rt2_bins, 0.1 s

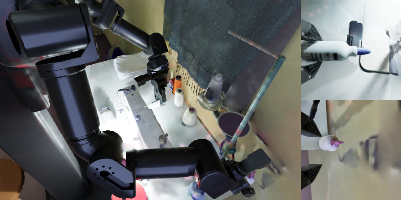R 460 -526 128, 60 -5 -80, -7 -100 1, 55. L 392 38 21, 1 -20 -98, -7 98 -20, 40. Camera 25 -638 910, 27 60 -75, 91 -41 0

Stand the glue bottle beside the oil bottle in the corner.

0 128 128 128 128 128 128 120 128 128 129 128 128 128 255
